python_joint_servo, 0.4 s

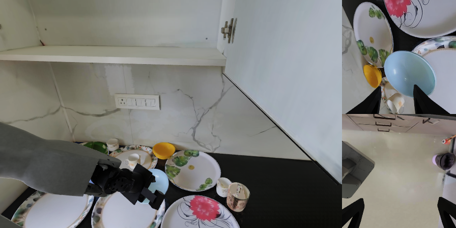R joints -16 -157 -4 139 -129 -47 13, 347 -240 487, 27 -1 -96, 62 -77 18, 90. L joints 51 115 -84 -145 6 35 13, 334 414 216, 63 6 -77, -77 -7 -64, 39. Torso joints -240. Base. Head 45 28. Camera 94 77 715, 63 62 -46, 70 -71 0
right.servo_j([-0.282, -2.735, -0.067, 2.426, -2.246, -0.817, 0.232])
right.gripper.move(0.090)
left.servo_j([0.882, 2.000, -1.466, -2.532, 0.107, 0.617, 0.226])
left.gripper.move(0.039)
torso.move(-0.240)
base.move(0.000, 0.000, 0.000)
head.move(0.781, 0.483)

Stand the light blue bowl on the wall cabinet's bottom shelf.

right.gripper.move(0.089)
left.servo_j([0.811, 2.005, -1.723, -2.405, 0.049, 0.484, -0.109])
